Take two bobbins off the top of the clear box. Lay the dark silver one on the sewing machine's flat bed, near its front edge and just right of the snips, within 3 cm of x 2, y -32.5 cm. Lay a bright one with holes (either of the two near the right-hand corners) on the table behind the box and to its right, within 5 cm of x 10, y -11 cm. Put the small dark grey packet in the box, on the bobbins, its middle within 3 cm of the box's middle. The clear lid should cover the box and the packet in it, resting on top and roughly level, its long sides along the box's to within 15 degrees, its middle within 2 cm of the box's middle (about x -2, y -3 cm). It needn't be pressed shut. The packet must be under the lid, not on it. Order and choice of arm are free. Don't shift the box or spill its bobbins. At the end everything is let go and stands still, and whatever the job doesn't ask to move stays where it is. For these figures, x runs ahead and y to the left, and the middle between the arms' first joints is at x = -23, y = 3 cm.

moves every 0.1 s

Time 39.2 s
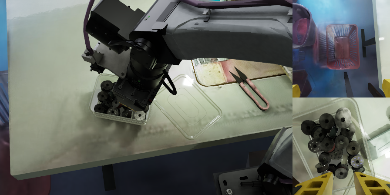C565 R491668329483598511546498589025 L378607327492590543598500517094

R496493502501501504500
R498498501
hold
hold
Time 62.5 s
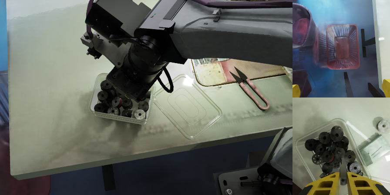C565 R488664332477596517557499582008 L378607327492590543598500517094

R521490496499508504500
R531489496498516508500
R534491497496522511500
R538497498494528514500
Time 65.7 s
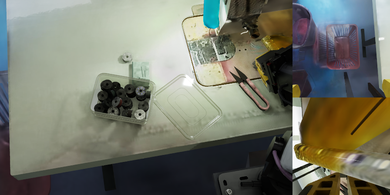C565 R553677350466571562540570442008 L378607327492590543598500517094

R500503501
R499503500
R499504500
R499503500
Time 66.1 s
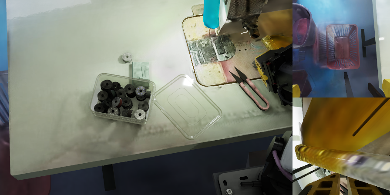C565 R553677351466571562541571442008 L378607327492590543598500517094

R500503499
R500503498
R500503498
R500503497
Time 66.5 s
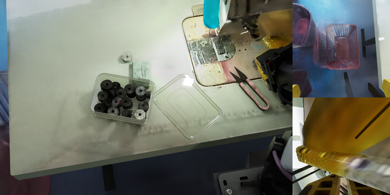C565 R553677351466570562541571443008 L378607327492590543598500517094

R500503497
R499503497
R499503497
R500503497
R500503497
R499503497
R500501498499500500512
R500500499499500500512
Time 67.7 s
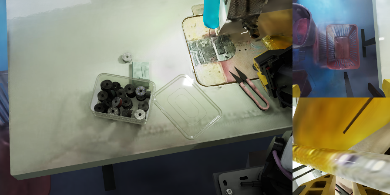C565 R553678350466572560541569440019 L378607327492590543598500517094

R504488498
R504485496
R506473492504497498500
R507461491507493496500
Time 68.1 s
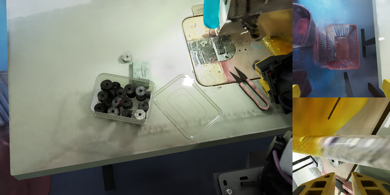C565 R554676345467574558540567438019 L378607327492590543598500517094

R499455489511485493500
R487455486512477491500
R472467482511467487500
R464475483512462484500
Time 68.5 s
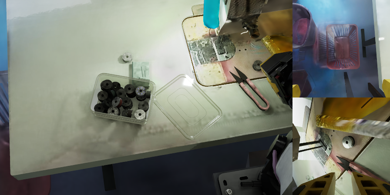C565 R552667340464574557559565452019 L378607327492590543598500517094

R459480485513458482506
R459481488515457481507
R463481490516459479500
R466481493518460478500
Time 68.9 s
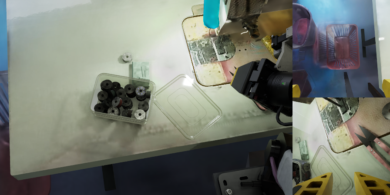C565 R538666333453576545583555492025 L378607327492590543598500517094

R467481494518461478500
R468481496519463479500
R468482498519464479500
R468481501520465480500
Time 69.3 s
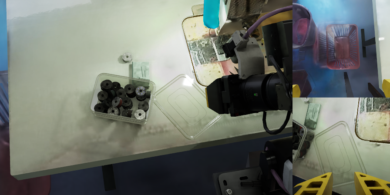C565 R526665327453582532586535537025 L378607327492590543598500517094

R467481504514465482500
R465482506508466483500
R463483507502466484500
R460485504498465485500
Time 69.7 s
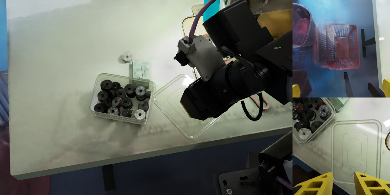C565 R516665324463592512570519569025 L378607327492590543598500517094

R460487502496464486500
R459488499494463487500
R460490496491462487500
R461492494489462486500
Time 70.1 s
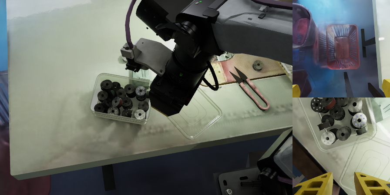C565 R503665323481598490543517589025 L378607327492590543598500517094

R468495493490466487500
R474497492490470489500
R483504491493480493500
R486510493496488497500
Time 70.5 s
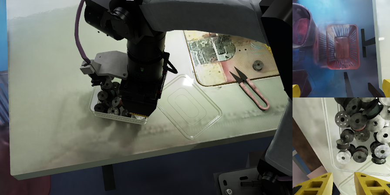C565 R494668322498598479520521596025 L378607327492590543598500517094

R491506495498494500500
R492499499500497502500
R493496501500499504500
R493495501500499504500
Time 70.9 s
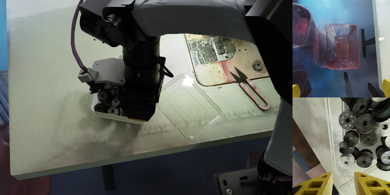C565 R494670321501597478517522596025 L378607327492590543598500517094

R493495500500499504500
R493495500500499503500
R494495500500499503500
R494495500500500503500
R494495500
R494495500
R495496500
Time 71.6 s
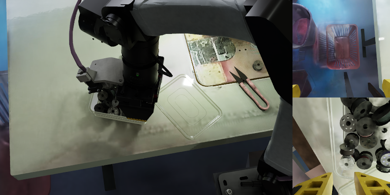C565 R493669321500597478516522596025 L378607327492590543598500517094

R497496500
R499497500
R499498500
R499498500
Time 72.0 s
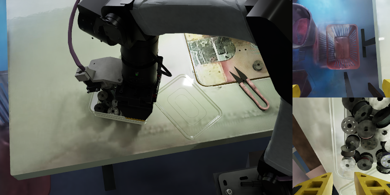C565 R493669321499597477516523596025 L378607327492590543598500517094

hold
hold
hold
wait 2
R499499493500500500507
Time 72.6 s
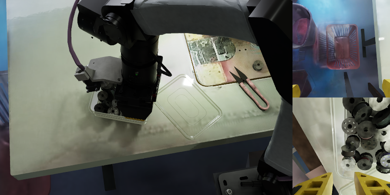C565 R492668321498597478516522596027 L378607327492590543598500517094

R498499485500501500507
R499504484
R502512486
R505517492498503498500
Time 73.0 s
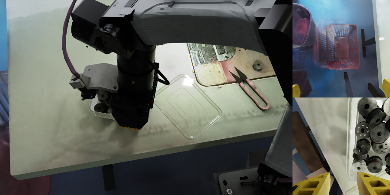C565 R491668317496598479515522596031 L378607327492590543598500517094

R505517496498502498500
R504515498
R505514498
R506514497498501497500
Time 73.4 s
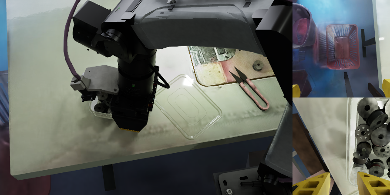C565 R490670317494598479516521596031 L378607327492590543598500517094

R507515497498501496500
R507514497498501496500
R508513496498501496500
R508513496498500496500
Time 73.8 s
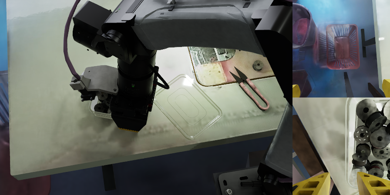C565 R490670317494598480516521596031 L378607327492590543598500517094

R509513496498500495500
R508512496498500495500
R507510497498500496500
R505508498498500497500
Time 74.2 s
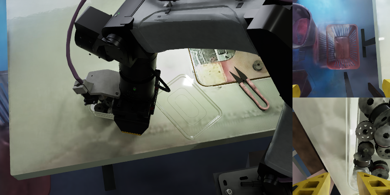C565 R491672316497597478517522596031 L378607327492590543598500517094

R503504499
hold
hold
hold
hold
R501501501
hold
R501501501
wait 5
R500501501
R500501502
R501501503
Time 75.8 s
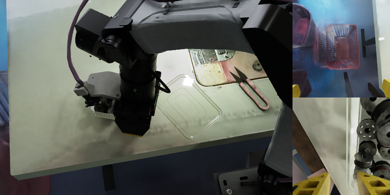C565 R492673316497597477517523596031 L378607327492590543598500517094

R501501505
R501501506
R501501507
R501501508
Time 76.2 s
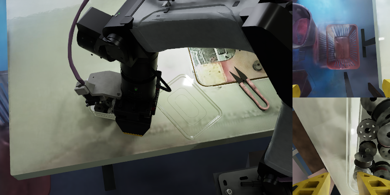C565 R492673316497597476516525596031 L378607327492590543598500517094

R501501508
R501501507
R501501507503500499500
R501501507503501499500
R501501507503501499500
R501501507503501499500
R501501507503501499500
R501501507503501499500
R501501507503501499500
R501501507503501498500
R501500507503501499500
R501500507503501499500
R501500507503501499500
R501500507503501499500
R501500507503501499500
R501500507503501499500
R500500507503501499500
R500500507503501499500
R500500507
R500500507
R500500507
R500500507
R500500506
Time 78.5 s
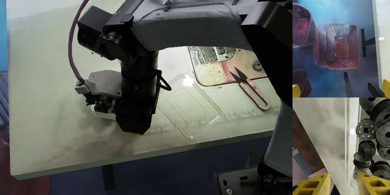C565 R492673317497597476516525596031 L378607327492590543598500517094

R500499506
R500499504
R500499503
hold
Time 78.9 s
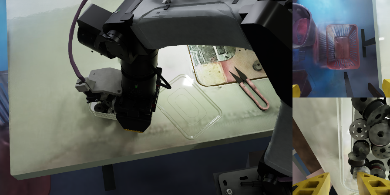C565 R492673318497597478517523596031 L378607327492590543598500517094

hold
R499498500
R499498499
R499498499
R499498499
R499499499
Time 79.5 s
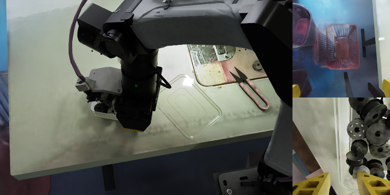C565 R492673318498598478517522596032 L378607327492590543598500517094

R499499499
hold
R499499499
R499499499
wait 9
R499498499
R499496499
R499493499
R499491499
R501490503499500500494
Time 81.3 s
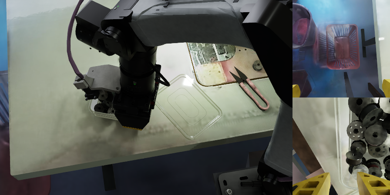C565 R491671319498598478517522596031 L378607327492590543598500517094

R503489506500499500494
R505493511
R506498513501499499500
R505501510
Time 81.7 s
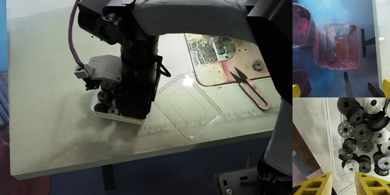C565 R492669322496598479519522596026 L378607327492590543598500517094

R504502505
R504502502501497499500
R503501501501497499500
R503501502
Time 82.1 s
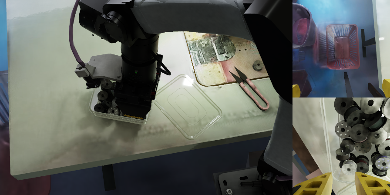C565 R492670323497598478518522596026 L378607327492590543598500517094

R503501502
R503501501
R503501501
R502500501
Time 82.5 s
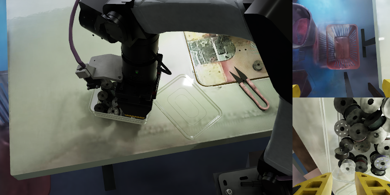C565 R492670323498598479516521596026 L378607327492590543598500517094

hold
hold
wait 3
R500504501
R500507502501501500500
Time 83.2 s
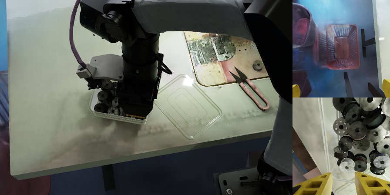C565 R493670323498598479516521596026 L378607327492590543598500517094

R500510502
R499512502
R501513500
R502513499
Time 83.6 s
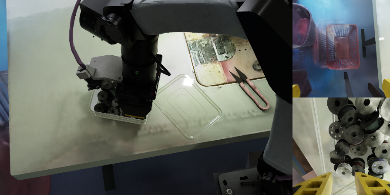C565 R492672324498598480516520597026 L378607327492590543598500517094

R502511499
R501510499
R502509499
R502509498
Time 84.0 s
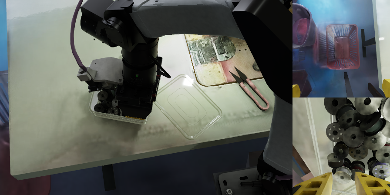C565 R492674324498598480516520597026 L378607327492590543598500517094

R502507498
R502506499
R502505498
R502505498
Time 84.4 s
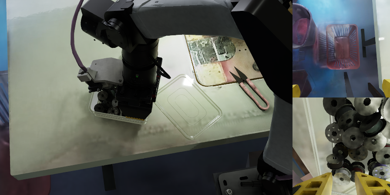C565 R492674324498598480516520597026 L378607327492590543598500517094

R503505498
R502504498
R501502499
hold
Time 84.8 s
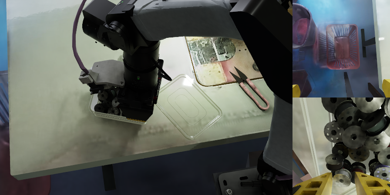C565 R493675324498598480516520597026 L378607327492590543598500517094

hold
hold
R500501500
R500502500
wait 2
R500501500500500500488
R500501499500500500488
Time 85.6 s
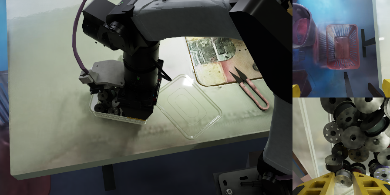C565 R493676324498598480517520597020 L378607327492590543598500517094

R501501499500500500493
R501501499500500500495
R501501499500500500495
R501501499500500500495
R501501499500500500505
R501500499
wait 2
R499497500501499501500
R498493501501499502500
R497487502503500504500
R495480504505500507500
R493471505507500510500
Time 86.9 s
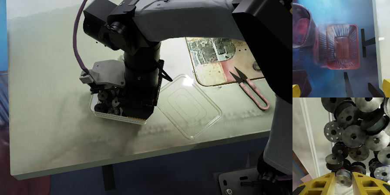C565 R493675324496598481517519597019 L378607327492590543598500517094

R491463507509499512500
R493466514508506509500
R497472519505513505500
R500477530503524501500
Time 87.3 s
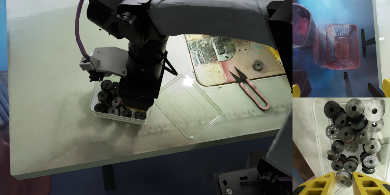C565 R492668327489599487523515596019 L378607327492590543598500517094

R501476538502531499500
R502484549502533498500
R506496554501532497500
R509509557500530496500
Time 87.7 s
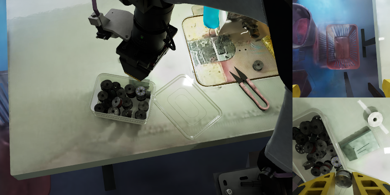C565 R494666342489599491553513584019 L378607327492590543598500517094

R509515558500528497500
R504515553502523499500
R501514546503519500500
R497511534504512501500
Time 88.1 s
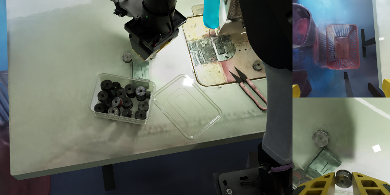C565 R498675355492599491573512568019 L378607327492590543598500517094

R495510525505506502500
R494511519505503502500
R494513517505501502500
R496510513504501502500
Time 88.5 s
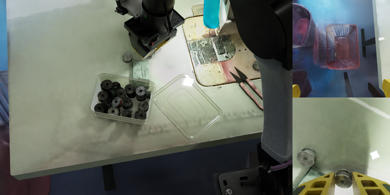C565 R497680359491599493575512565019 L378607327492590543598500517094

R498505509503501501500
R498499507
R499499506
R499499506
R499499506
R499499506
R498499505
R499499504502500501514
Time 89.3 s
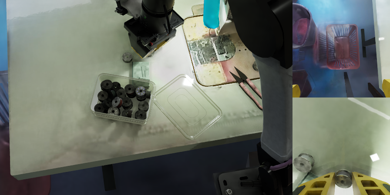C565 R497681360490599494575511565021 L378607327492590543598500517094

R499499502501500501511
R500499501501500501507
R501499497
R501487493
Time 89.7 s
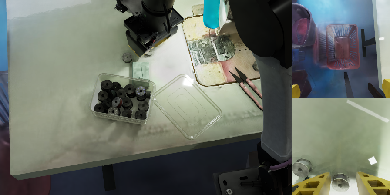C565 R496681362489599496575510565030 L378607327492590543598500517094

R500476491
R499475486496508497506
R496473484494517495506
R492475481493526492511
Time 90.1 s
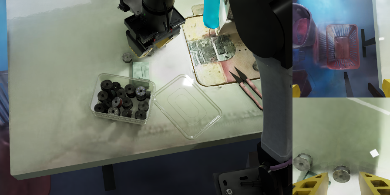C565 R497678360493600493582510556037 L378607327492590543598500517094

R488479476491530491508
R489484471489534489516
R492489468487536488513
R495495470487534488507
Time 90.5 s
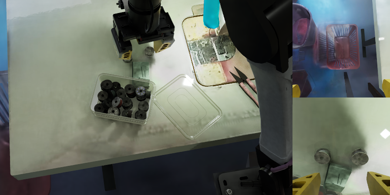C565 R493675354498599488596505527055 L378607327492590543598500517094

R496498472487531488500
R498505477490522492500
R498510481493513495500
R498512486495506498500
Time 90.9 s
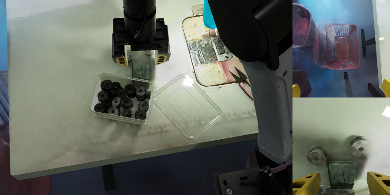C565 R493678350502598482600499506055 L378607327492590543598500517094

R497514488496502499500
R496509490496500499500
R496504490497500500500
R496500490497499500500
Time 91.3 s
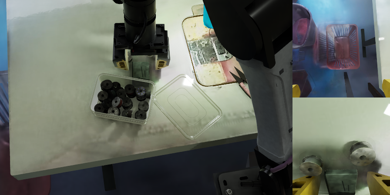C565 R493681350503598481600498503055 L378607327492590543598500517094

R496500490497499500500
R496500490497499500500
R496500490497499500500
R496500490497499500500
R496500490497498500500
R497500494497498500473
R498500498497498500473
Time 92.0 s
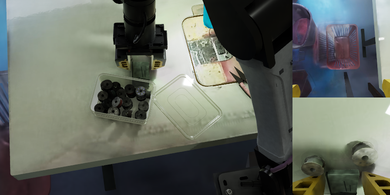C565 R493681350502598481600499503038 L378607327492590543598500517094

R499500497497498500486
R500500497497498499495
R499500496497498499495
R499500496497498499495
